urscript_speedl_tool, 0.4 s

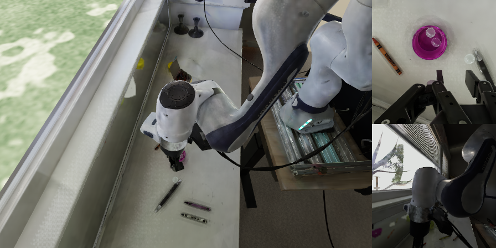R -52 631 241, -11 99 -2, 36 2 -93, 38. Camera 721, 0 85 52, 100 0 0

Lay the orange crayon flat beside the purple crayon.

speedl(in_tool([0.005, -0.144, 0.015, -0.04, 0.00, -0.42]), a=5)
rq_move(145)
